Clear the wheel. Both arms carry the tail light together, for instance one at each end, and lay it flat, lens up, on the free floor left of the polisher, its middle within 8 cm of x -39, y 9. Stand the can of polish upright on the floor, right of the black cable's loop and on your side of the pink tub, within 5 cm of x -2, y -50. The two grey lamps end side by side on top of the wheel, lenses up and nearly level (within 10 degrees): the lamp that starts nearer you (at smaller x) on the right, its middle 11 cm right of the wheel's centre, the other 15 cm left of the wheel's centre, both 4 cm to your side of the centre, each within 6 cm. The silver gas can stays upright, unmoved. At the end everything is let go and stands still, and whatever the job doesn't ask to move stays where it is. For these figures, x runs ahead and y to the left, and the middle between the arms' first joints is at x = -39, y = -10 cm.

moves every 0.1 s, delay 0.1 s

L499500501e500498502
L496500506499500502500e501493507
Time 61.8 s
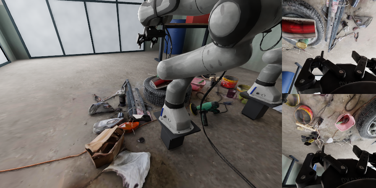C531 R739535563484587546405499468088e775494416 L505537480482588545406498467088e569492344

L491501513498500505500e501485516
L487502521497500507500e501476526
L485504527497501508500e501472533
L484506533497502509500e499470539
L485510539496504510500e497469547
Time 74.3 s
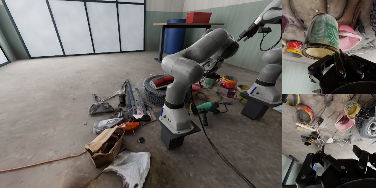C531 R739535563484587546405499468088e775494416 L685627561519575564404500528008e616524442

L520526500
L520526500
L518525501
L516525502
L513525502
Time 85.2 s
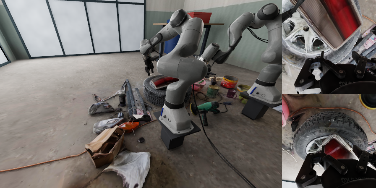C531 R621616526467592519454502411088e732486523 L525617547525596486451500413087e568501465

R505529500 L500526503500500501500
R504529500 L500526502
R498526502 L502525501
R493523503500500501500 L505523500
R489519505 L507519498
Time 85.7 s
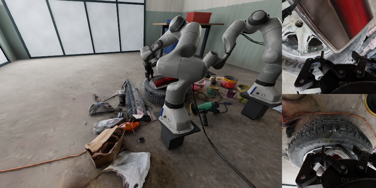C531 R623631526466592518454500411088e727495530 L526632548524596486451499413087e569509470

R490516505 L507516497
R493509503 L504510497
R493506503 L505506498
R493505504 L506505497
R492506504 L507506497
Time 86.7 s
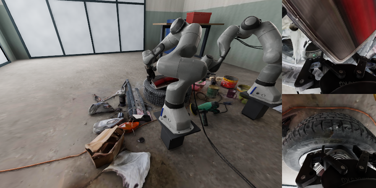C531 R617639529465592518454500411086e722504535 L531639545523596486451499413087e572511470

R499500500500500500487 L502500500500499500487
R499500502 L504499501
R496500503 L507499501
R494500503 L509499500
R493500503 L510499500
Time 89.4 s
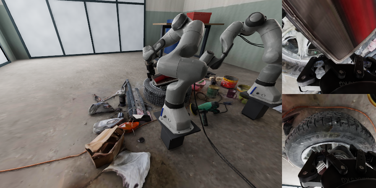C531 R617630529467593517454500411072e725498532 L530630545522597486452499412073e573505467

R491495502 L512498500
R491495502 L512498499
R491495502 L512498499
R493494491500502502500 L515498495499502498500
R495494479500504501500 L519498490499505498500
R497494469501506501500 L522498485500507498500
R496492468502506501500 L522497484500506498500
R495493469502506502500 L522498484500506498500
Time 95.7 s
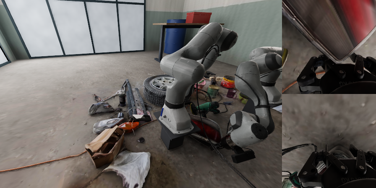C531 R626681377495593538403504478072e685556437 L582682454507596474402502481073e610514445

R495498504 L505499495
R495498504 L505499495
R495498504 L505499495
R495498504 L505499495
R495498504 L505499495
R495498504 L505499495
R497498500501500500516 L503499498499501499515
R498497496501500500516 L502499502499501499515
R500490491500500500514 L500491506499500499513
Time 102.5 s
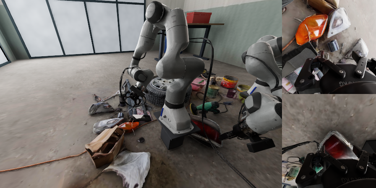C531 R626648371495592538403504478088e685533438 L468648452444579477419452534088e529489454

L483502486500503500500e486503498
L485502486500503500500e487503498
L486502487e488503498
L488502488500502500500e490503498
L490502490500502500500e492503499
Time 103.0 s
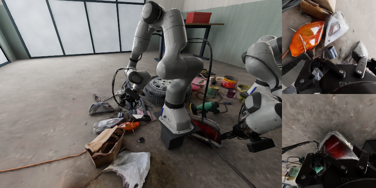C531 R626648371495592538403504478088e685533438 L460649444443579479421453539088e522489451

L492502491500502500500e493503499
L493501493e495502500
L494501496e496502500
L496501498e498502501
L498501499e499502502
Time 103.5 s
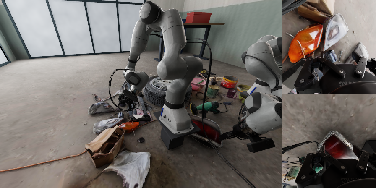C531 R626648371495592538403504478088e685533438 L458649440443580481421453540088e519490450

L498501500
L498501500
L498501500
hold
hold
hold
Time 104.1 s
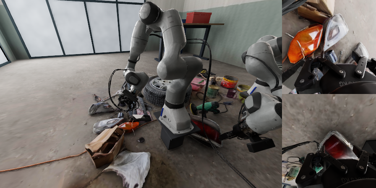C531 R626648371495592538403504478088e685533438 L457649440443580481421453540088e519491451

hold
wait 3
L497509491498501506467
L493518482496501513467
L496525478495501516469
L496524481495501515479
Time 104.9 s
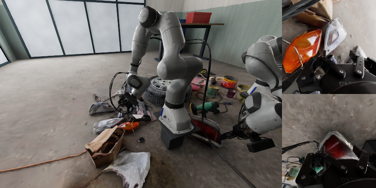C531 R626648371495592538403504478088e685533438 L455654435433571478428446543071e518496456

L492519484495500513488
L491520484496499512500
L491519492498499508500
L493518497498500504500
L491512504
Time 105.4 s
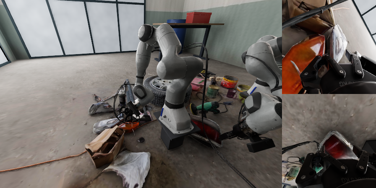C531 R626648371495592538403504478088e685533438 L451664427420554474441435548054e518515469

L490510505
L495506502
L496504501
L496503503
L496503504
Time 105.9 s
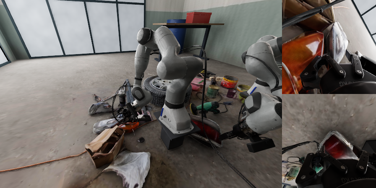C531 R626648371495592538403504478088e685533438 L447668429420553474441435548054e516520470

L495503501
L495502501
L495502502
L495501502
L495501502
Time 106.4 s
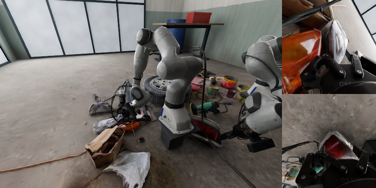C531 R626648371495592538403504478088e685533438 L445669431420553474441435548055e515521470

L495501502
L497501500500499500460
L500500499500499500460
L501500499500499500460
L501500499499499500460
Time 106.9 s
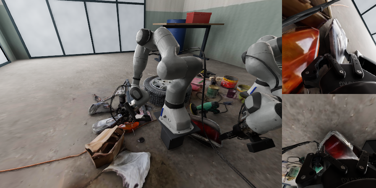C531 R626648371495592538403504478088e685533438 L443669432419553474441435548047e515521470

L501500498499499500460
L501501498500500500460
L501501498
hold
hold
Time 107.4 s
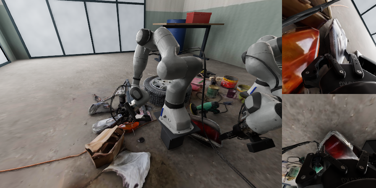C531 R626648371495592538403504478088e685533438 L443669432419553474442435548046e515521470

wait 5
L499496499505497503490
L498492499510495506490
L496485500512495508490
L494481502514495508460
L491474501515495508460
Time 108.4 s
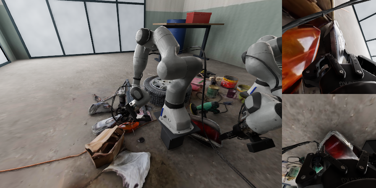C531 R626648371495592538403504478088e685533438 L442666431417550474444424533041e514519469

L488469500514495509461
L483462498514495509464
L480458499514495509466
L481452499512496508470
L483449499510497507474
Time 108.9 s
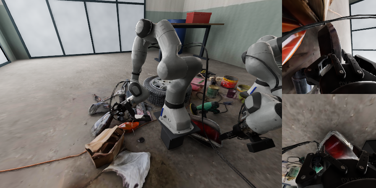C531 R626648371495592538403504478088e685533438 L435649429413543476454411506026e514507462

L491467502506499504475
L497488502501501502475
L500501504500502501475
L498498505
L497494505
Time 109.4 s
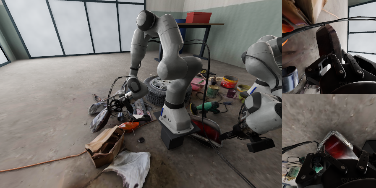C531 R626648371495592538403504478088e685533438 L432640428412542477457410499025e515499456

L497494504
L499497502
hold
hold
hold
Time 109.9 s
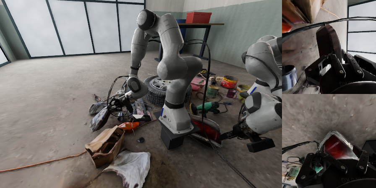C531 R626648371495592538403504478088e685533438 L432639429411541478458409499025e517497456

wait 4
L512484511499501504490
L524467522498503508490
L535457529497504509490
L534460526497504508490
L528465521498503508490
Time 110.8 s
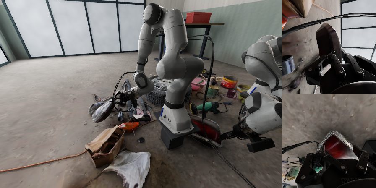C531 R626648371495592538403504478088e685533438 L441626438407531482468405503025e527490454

L529467523498503508490
L531471522498503507490
L529474521498503506490
L526478518498503505490
L525479518499503504490
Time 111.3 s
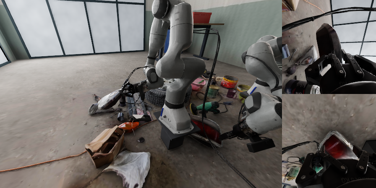C531 R626648371495592538403504478088e685533438 L456611450403519488480402508025e540481447

L526481518499504504490
L525482517499503504490
L525485517499503504490
L525486518499504503490
L525486518499504503490
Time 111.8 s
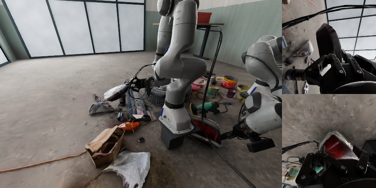C531 R626648371495592538403504478088e685533438 L469602461401512495487401510025e547477441

L525486517499503503490
L527488518499503503490
L528489519499504503490
L527490518499505503490
L526491519499504502490
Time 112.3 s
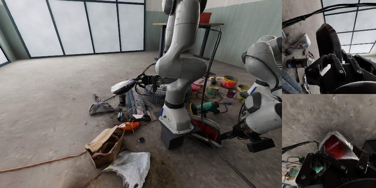C531 R626648371495592538403504478088e685533438 L482597471400507503493401512025e553475439

L527492518499504501490
L528492519499504502490
L528494518500505502490
L528496518500505501490
L527497519499505501490
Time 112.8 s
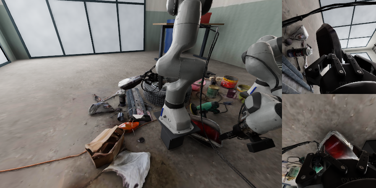C531 R626648371495592538403504478088e685533438 L497594481401505513497401513025e559475438

L527496519499504501490
L528498519499505501490
L529500518499505501490
L528500518500505501490
L528500519500505500490
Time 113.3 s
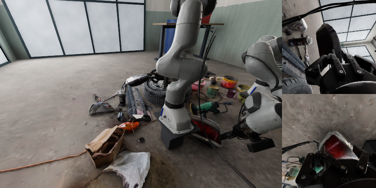C531 R626648371495592538403504478088e685533438 L511593492403504523499401514025e564476438

L528500519499506500490
L528500518499506500490
L528501518500506500490
L527502520500506500490
L527502520499506500490
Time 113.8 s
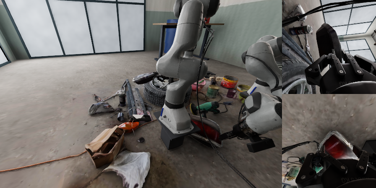C531 R626648371495592538403504478088e685533438 L526594502406506534499401514025e569478439

L528502520499506500490
L528502519499506500490
L528502519499506500490
L527502519499506500490
L528502520500507500490
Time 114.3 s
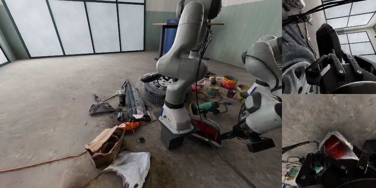C531 R626648371495592538403504478088e685533438 L541595512411507545500401515025e573481442

L528503520500507499490
L528504520499507499490
L528502521499507499490
L528502520499507500490
L528503520499507500490
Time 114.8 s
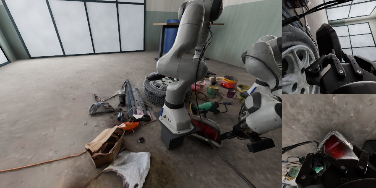C531 R626648371495592538403504478088e685533438 L555597523418509556500401516025e576483443

L528504520499507499490
L527503521499508499490
L527502520499508500490
L528503520499508500490
L529504520499507499490
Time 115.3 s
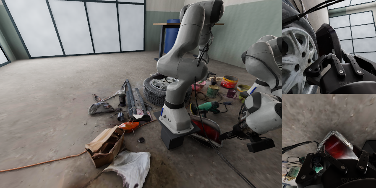C531 R626648371495592538403504478088e685533438 L570599533427511567501402517025e579486445

L529503520499508499490
L528503520499508499490
L528504520499508499490
L528504520499508499490
L529504520499509499490
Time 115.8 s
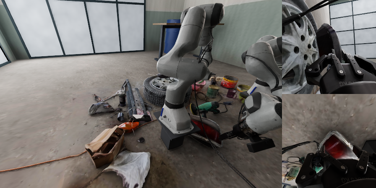C531 R626648371495592538403504478088e685533438 L585601544438513577502402519025e582489448

L529504519499510500490
L529505519499510500490
L529506518499510499490
L528510513498512499490
L527512508498515499490
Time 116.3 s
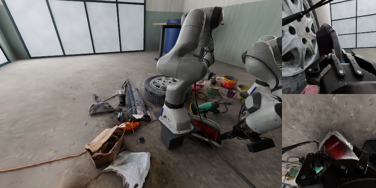C531 R626648371495592538403504478088e685533438 L600604553454516587504402520025e584492450

L517515497499509499490
L509515489
L507514486
L508513488
L504511491
